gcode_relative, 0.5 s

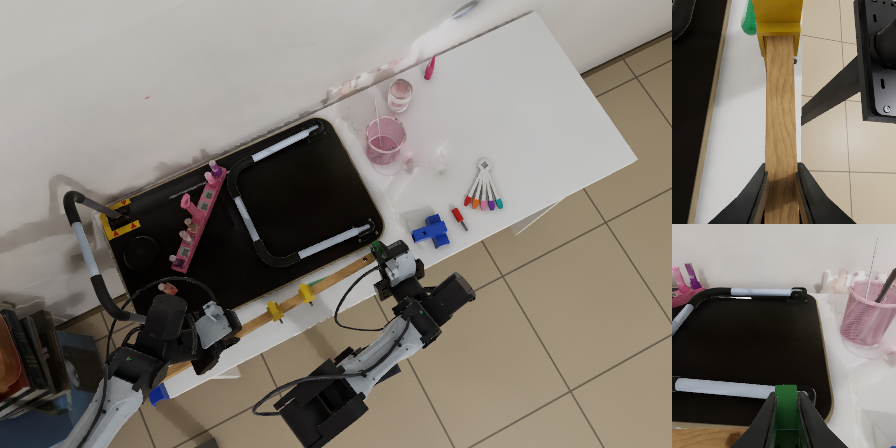R 195 -414 142, 95 4 -30, 5 -100 2, 12. L 176 -74 112, -11 -65 -75, -98 -5 19, 16. Camera 15 -224 1249, 23 -12 -97, -45 -89 0

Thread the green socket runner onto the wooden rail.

T1 G91 G1 X1.2 Y-12.6 Z-0.5 A0.2 B0.0 C0.0 S7.7
T2 G91 G1 X-0.2 Y0.4 Z-0.3 A0.0 B0.0 C0.1 S0.0
